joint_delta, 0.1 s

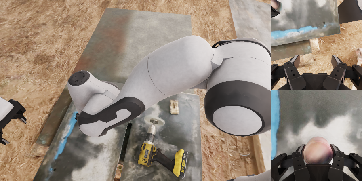R joints 45 42 10 -97 -8 139 26, 394 175 39, -1 3 -100, -22 -98 -3, 53. L joints -10 -36 16 -162 12 127 75, 331 415 226, 0 0 -100, -83 55 0, 70. Camera 7 61 782, 59 -12 -80, -19 -98 0

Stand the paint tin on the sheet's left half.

R515525488535486476513460 L500500500500500500500501
